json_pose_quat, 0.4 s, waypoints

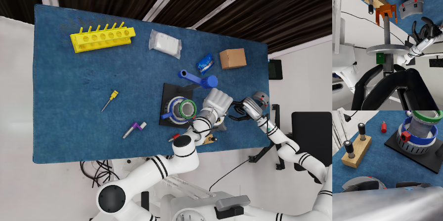R 399 -215 97, -25 73 -63, 90 41 12, 27, tips -11 97 118, -29 119 145, -26 72 85, -38 80 64, -56 81 57. L 380 -30 269, -52 -70 -49, 79 -61 2, 19, tips 21 98 108, 48 121 136, 41 79 83, 54 82 67, 68 86 54. Camera 345 507 967, 6 -42 -91, -1 -91 42
{"right": {"position": [0.399, -0.215, 0.097], "rotation": [0.327, -0.466, -0.774, -0.277], "gripper": 0.027, "thumb": [-0.011, 0.097, 0.118], "index": [-0.029, 0.119, 0.145], "middle": [-0.026, 0.072, 0.085], "ring": [-0.038, 0.080, 0.064], "little": [-0.056, 0.081, 0.057]}, "left": {"position": [0.380, -0.030, 0.269], "rotation": [0.230, 0.778, 0.376, -0.448], "gripper": 0.019, "thumb": [0.021, 0.098, 0.108], "index": [0.048, 0.121, 0.136], "middle": [0.041, 0.079, 0.083], "ring": [0.054, 0.082, 0.067], "little": [0.068, 0.086, 0.054]}}

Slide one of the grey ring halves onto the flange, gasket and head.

{"right": {"position": [0.404, -0.263, 0.076], "rotation": [0.286, -0.499, -0.760, -0.303], "gripper": 0.033, "thumb": [-0.010, 0.098, 0.118]}, "left": {"position": [0.395, -0.008, 0.269], "rotation": [0.300, 0.706, 0.505, -0.395], "gripper": 0.000, "thumb": [0.022, 0.097, 0.109], "index": [0.048, 0.121, 0.135]}}
